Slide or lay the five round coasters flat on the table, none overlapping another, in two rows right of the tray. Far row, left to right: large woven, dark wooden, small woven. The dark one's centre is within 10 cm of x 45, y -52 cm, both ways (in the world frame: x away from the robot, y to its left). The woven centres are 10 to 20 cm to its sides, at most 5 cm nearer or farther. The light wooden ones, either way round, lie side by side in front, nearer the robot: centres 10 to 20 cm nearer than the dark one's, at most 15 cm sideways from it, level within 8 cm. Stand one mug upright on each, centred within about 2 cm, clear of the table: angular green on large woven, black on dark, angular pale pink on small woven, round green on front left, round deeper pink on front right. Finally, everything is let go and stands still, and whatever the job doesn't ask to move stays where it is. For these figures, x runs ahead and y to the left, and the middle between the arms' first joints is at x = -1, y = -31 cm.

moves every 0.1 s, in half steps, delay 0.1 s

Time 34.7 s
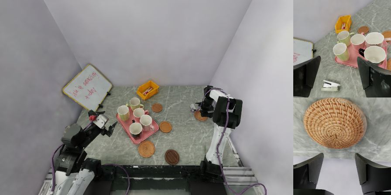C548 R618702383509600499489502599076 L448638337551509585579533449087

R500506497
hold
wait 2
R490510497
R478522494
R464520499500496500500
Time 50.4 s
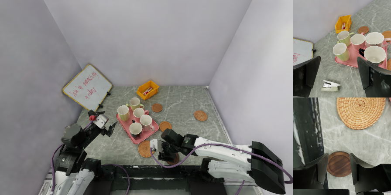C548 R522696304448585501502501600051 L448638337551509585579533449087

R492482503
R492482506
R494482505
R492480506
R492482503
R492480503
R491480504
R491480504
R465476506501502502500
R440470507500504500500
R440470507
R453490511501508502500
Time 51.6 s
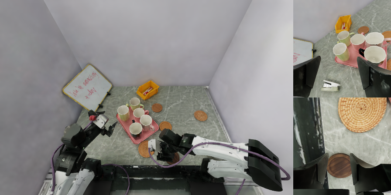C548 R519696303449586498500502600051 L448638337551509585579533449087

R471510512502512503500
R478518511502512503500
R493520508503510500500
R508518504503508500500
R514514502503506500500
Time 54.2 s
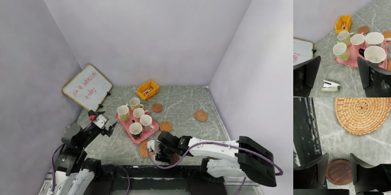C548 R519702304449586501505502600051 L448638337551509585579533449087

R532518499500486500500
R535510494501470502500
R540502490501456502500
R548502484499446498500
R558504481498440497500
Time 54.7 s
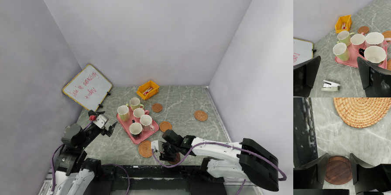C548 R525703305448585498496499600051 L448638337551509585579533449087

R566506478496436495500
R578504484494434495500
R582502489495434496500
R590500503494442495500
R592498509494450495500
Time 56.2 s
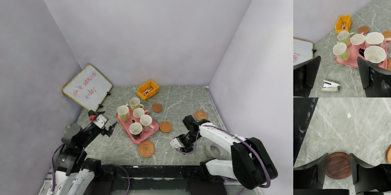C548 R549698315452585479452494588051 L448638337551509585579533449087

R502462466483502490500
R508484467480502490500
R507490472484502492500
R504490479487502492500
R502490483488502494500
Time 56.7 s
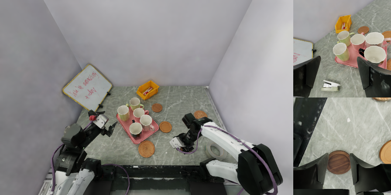C548 R548692313452585478451495587051 L448638337551509585579533449087

R504490485488502494500
R504490485488502494500
R504490485488502494500
R504490485488500494500
R504490485488502494500
R504490485488502494500
R502490486491500494500
R502490486491500494500
R502490486489502496500
R502490486489502496500
R505490484486516491500
R507490482482532486500
R508492481481546482500
R510492480480552480500
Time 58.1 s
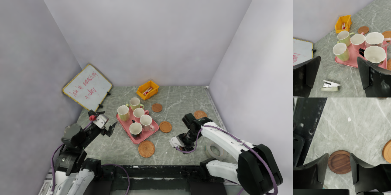C548 R549692312453585478458500591051 L448638337551509585579533449087

R510496480480556480500
R513502478476560478500
R515506474476560478500
R516508475476560478500
R515506476478560477500
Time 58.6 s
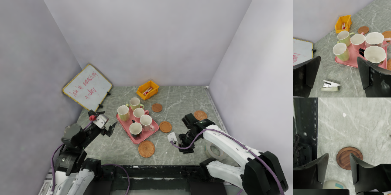C548 R550691311455588487487509599051 L448638337551509585579533449087

R515506476478562477500
R513506478478562477500
R516506478479562478500
R514506479480562477500
R514506479480562477500
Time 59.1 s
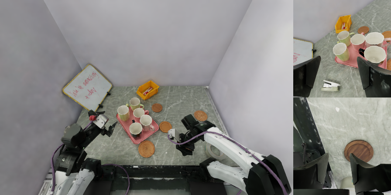C548 R552691309461592493522517596051 L448638337551509585579533449087

R514506479480560477505
R516506481480562477505
R516506481482562479505
R516506481482562479500
R514506479483560478500
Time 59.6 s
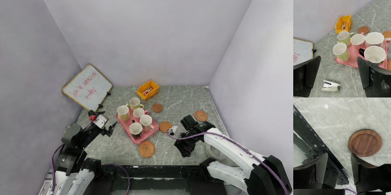C548 R553692307469595497554520582056 L448638337551509585579533449087

R516506481483560478500
R514506479482560476500
R517506480482562476500
R518506477479562476500
R518504477479562476500
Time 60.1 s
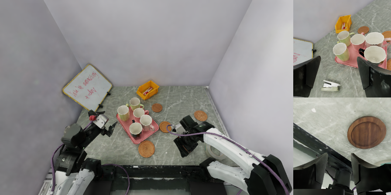C548 R554692306477597500579519559056 L448638337551509585579533449087

R519504476479560476505
R519502476479560476505
R519502478481560474500
R519502478481562474500
R518500481481562474500
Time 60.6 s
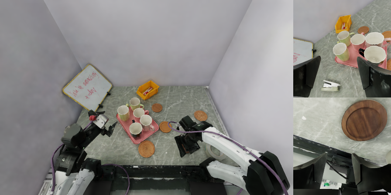C548 R555693304485599499595515529060 L448638337551509585579533449087

R518500484481562474500
R516500485481562474500
R516498488482562473500
R519512498486548478500
R520522507491534482500
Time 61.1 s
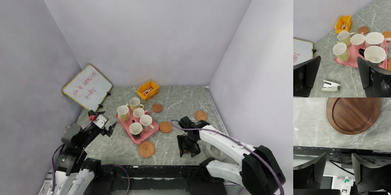C548 R556695302494600493600506496060 L448638337551509585579533449087

R520526510495520486500
R517528512496512488500
R516528511497508490500
R516524511496506491500
R516522508496504491500
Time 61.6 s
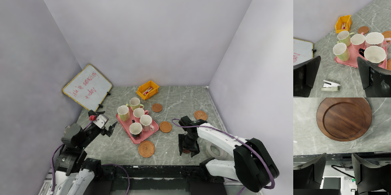C548 R557699305496600491599502485060 L448638337551509585579533449087

R515520506497502492500
R514520505496500491500
R515518504496498491500
R517516502496498491500
R516510498496498491500
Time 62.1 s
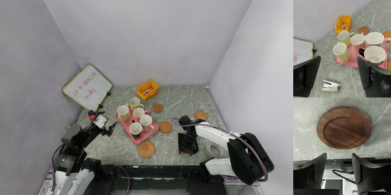C548 R557702308496600491599502483060 L448638337551509585579533449087

R516506495496498491500
R516504491496498491500
R516504488494498492500
R516504488493500490500
R516504488493500490500
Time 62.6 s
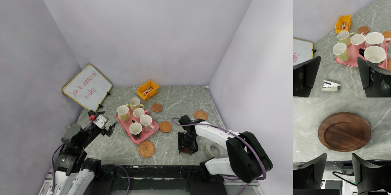C548 R557703309496600492599503484060 L448638337551509585579533449087

R515504486493500490500
R515502486493498490500
R515502486493498490500
R515502486493500490500
R515502486493500490500
R515502486493500490500
R515502486493498490500
R517508500493500490500
R518512511494500492500
R522510539495498494500
R520504570
R518496597
R517494612506494498500
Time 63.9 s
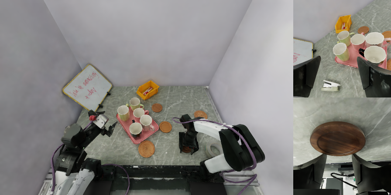C548 R560705312498599486598499482060 L448638337551509585579533449087

R515494589506494498500
R517496585505494496500
R518496587505494496500
R516496581505496496500
R516496588505496496500
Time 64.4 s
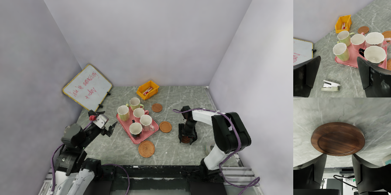C548 R562705328497599487598500482061 L448638337551509585579533449087

R517498590504496495500
R516498581504496495500
R519500586504496495500
R522500586504496495500
R519500578504496495500
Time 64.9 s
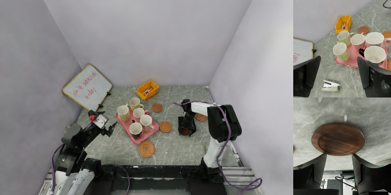C548 R564705342497599487598501483061 L448638337551509585579533449087

R519502586504496495500
R519502586502496496500
R518502577
R520504583
R521504582
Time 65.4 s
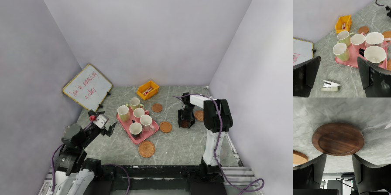C548 R566705356497599488599501483062 L448638337551509585579533449087

R518506574
R520506573
R519504566
R517504552
R514502529
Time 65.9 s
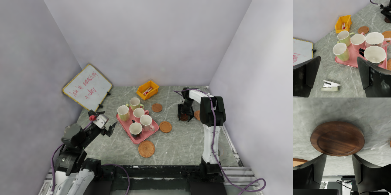C548 R568705371497599490599501483062 L448638337551509585579533449087

R509476498
R507452490
R506428485
R505406484
R504412489
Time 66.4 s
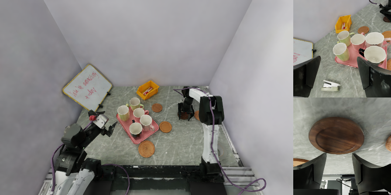C548 R569704371497599487599501484062 L448638337551509585579533449087

R504426495505498496500
R504448495
R504464495
R503468498
R503468498
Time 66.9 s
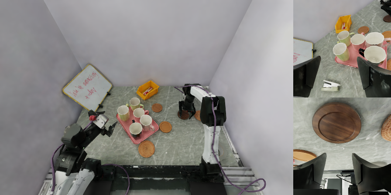C548 R569697371497599488599501484062 L448638337551509585579533449087

R503468500
R503468500
R503468500
R503468500
R503468500
R503468500
R503468500
R503468500
R501470502
R502476503
R501484502
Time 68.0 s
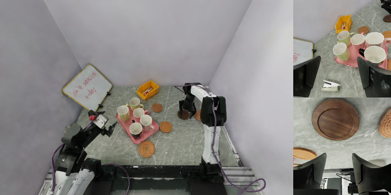C548 R570695370498599488599500484062 L448638337551509585579533449087

R502494499
hold
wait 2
R475498506510494500500
R454498512518488501500
R427496520530480503500
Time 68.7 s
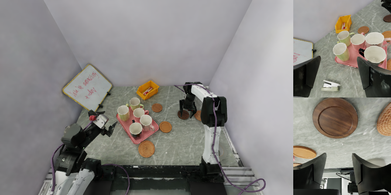C548 R569693371499600490599499484062 L448638337551509585579533449087

R406500521535474504500
R422508519531480504500
R421514525532482503500
R423516531535482504500
R435516527530486503500
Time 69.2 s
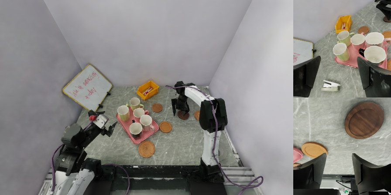C548 R555690372498600507600502500062 L448638337551509585579533449087

R423512528534482505500
R416508531536482505500
R432512529534486505500
R421508532536482505500
R415508534539482506500
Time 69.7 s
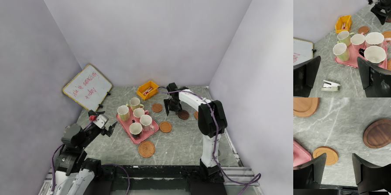C548 R542691375494597524599503513062 L448638337551509585579533449087

R430508530534486505500
R422508529539480506500
R420508530542478506500
R441528512536484505500
R460538500526488505500
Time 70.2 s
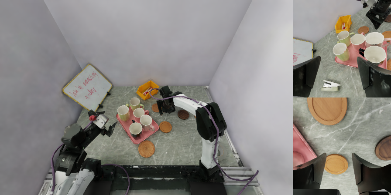C548 R528692377488590541596500527062 L448638337551509585579533449087

R481544492518496504500
R490536497514500505500
R490528497514500505500
R488520494512500506500
R490516493511500504500
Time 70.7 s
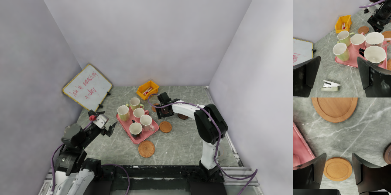C548 R528698374488589544596499529062 L448638337551509585579533449087

R490516493509500506500
R492516493509500506500
R493520490506500505500
R494520489506500505500
R491516494506500505500
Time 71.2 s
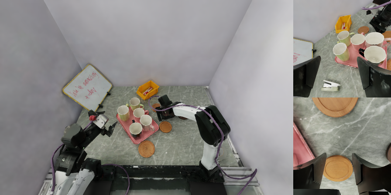C548 R529700371487588546596499530062 L448638337551509585579533449087

R489512498506500505500
R487510502506500505500
R487508502505500504500
R488510501505500504500
R488510501
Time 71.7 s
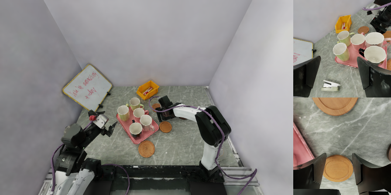C548 R529701370487588546595499530062 L448638337551509585579533449087

R490510500
R490510500505502504500
R490510500505502504500
R490510500
R490510500
R490510500
R490508500
R492504503
R495500506
R498500504
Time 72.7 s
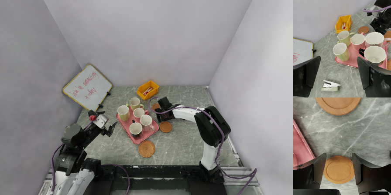C548 R528702370486587548595499530062 L448638337551509585579533449087

hold
hold
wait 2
R502518489497498500500
R502532479
R504530465499480498500
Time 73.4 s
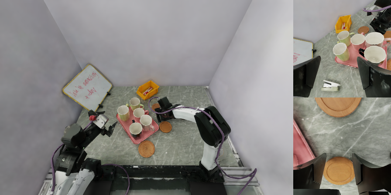C548 R528702370485586549596500529062 L448638337551509585579533449087

R503520460500466500500
R502512456499450498500
R504512449496440498500
R506512448495434496500
R512512446493432498500
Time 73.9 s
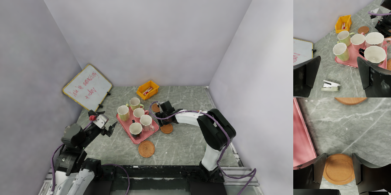C548 R528704364476585547589499545062 L448638337551509585579533449087

R517512447493432498500
R526512448493432498500
R532510446493432498500
R535510444493432498500
R541510442493430498500
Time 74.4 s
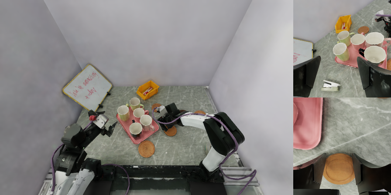C548 R531704357462585537568499573062 L448638337551509585579533449087

R544510442494430499500
R554510442493430500500
R560510440493430500500
R571508441491430502500
R578508441491430502500
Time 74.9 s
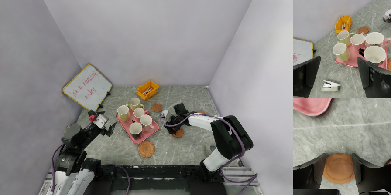C548 R542704351454586523541497591062 L448638337551509585579533449087

R556508448490444503500
R558506451488450504500
R563506455488456504500
R557504459488464504500
R570504467488472504500
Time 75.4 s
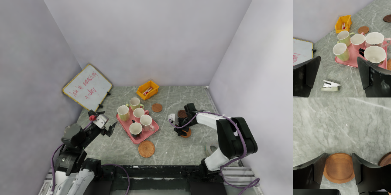C548 R555704348450586512516496599062 L448638337551509585579533449087

R568504471489472506500
R555504476488476507500
R564504482488484507500
R567502482489490508500
R555502483490492507500
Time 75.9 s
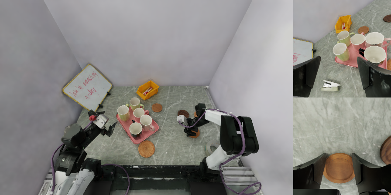C548 R569704346450586507508497600062 L448638337551509585579533449087

R566502485490500507500
R568502487490504507500
R556502488490504507500
R560502490490512507500
R556502488490514507500
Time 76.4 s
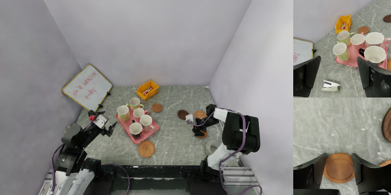C548 R583704347450586510515497599062 L448638337551509585579533449087

R539502488492510509500
R524502489492506509500
R497476490492500509500
R484452492492496509500
R477428492492496509500
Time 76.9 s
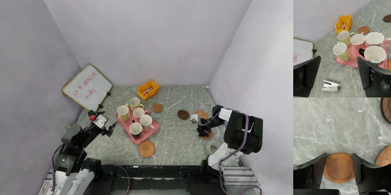C548 R589703346452587513522498598062 L448638337551509585579533449087

R471410494492496509500
R472430489492498509500
R476458481488500511500
R479484476484502512500
R483492478485502514500
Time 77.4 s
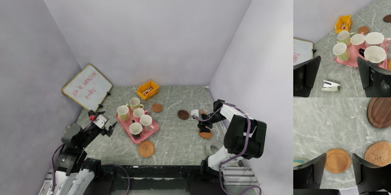C548 R588693348452587514519495598062 L448638337551509585579533449087

R485492484488502511500
R485492486488502511500
R486492488490502510500
R486492488490500510500
R486492488490500510500
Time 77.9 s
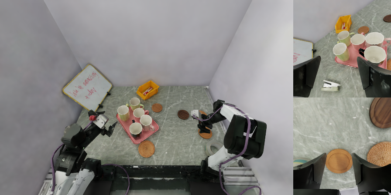C548 R588693347452587513520497598062 L448638337551509585579533449087

R486492488490500510500
R486492488490500510500
R486492488490500510500
R486492488491500512500
R487494490493500510500
R488496491494500509500
R488498494494500509500
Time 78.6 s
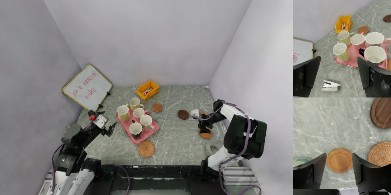C548 R587692346451587511520499598062 L448638337551509585579533449087

R489498496494500509500
R489498496496500508500
R490500497496500508500
R489500496496500508500
R489500496496500508500
R489500496496500508500
R489500496496500508500
R489500496496500508500
R490500497496500508500
